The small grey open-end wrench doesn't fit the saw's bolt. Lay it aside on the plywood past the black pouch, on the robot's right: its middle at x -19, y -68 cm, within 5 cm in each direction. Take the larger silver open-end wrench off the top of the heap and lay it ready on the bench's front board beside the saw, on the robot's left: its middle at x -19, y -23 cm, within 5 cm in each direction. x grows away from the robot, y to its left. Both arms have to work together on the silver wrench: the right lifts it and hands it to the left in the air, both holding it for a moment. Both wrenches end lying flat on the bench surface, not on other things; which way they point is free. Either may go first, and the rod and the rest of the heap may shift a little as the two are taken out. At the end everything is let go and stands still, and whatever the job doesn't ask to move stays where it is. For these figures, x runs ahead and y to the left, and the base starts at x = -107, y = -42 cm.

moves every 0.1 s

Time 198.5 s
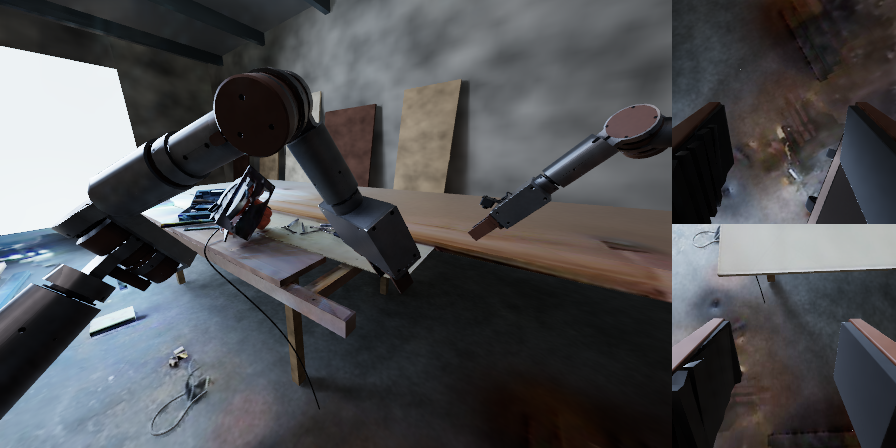C517 R582547379452577543566499575040e652493280 L522548331549584523542500409044e417520324 E500517

R500504500e502490501 L500503500
R500503500e501490501 L500503500
R500503500e501490501 L500504500
R500502499e501490501 L500502500
R500504500e501490501 L500503500
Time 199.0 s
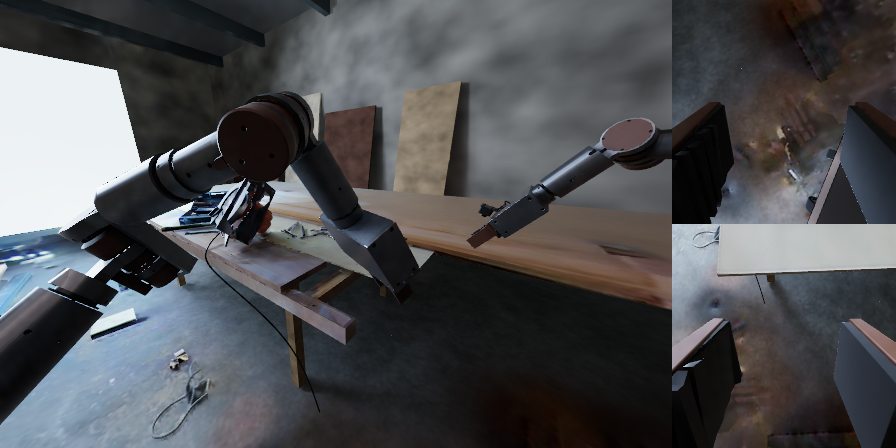C518 R583552381452577543566499575040e654494282 L524554333549584522542500409044e418523328 E500517

R500502500e501489502 L500503500
R500503500e501489502 L500504500
R500502499e501489502 L500502500
R500504500e501490502 L500503499
R500503500e501490502 L500503500
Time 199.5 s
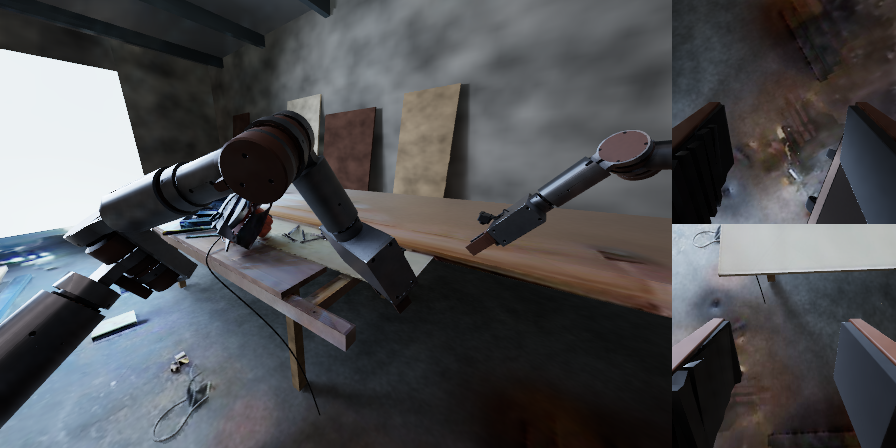C517 R585558381452577543566499575040e656496282 L525560333549584523542500409044e419527329 E500517

R500504500e501490502 L500504500
R500503500e501490502 L500503500
R500504500e501490503 L500504499
R500503499e501489502 L500502499
R500503500e501489503 L500503500
